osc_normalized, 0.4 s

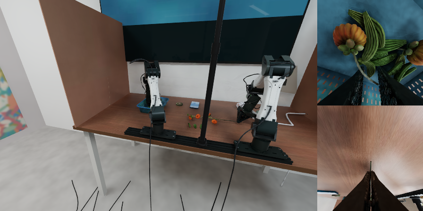R 302 -245 21, -4 31 -95, -99 -11 1, 1. L 391 434 17, -2 -1 -100, -91 -40 2, 31. Camera -597 77 459, 89 25 -38, 27 -96 0

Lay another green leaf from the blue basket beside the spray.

[0.000, 0.000, 0.000, 0.000, 0.000, 0.000, 0.99, 0.001, -0.002, 0.000, -0.006, -0.005, 0.000, 0.55]
